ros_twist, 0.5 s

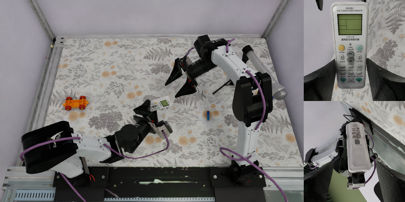R 302 -53 194, -24 83 -50, -31 -56 -77, 69. L 236 26 159, 81 -58 -4, -38 -48 -79, 46. Camera -184 21 976, 48 1 -88, 0 -100 -1

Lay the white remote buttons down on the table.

right_twist: {linear: {x: 0.001, y: 0.006, z: -0.006}, angular: {x: 0.00, y: 0.04, z: 0.02}}
right_gripper: {position: 0.068}
left_twist: {linear: {x: 0.005, y: 0.001, z: 0.003}, angular: {x: 0.01, y: -0.04, z: -0.04}}
left_gripper: {position: 0.031}
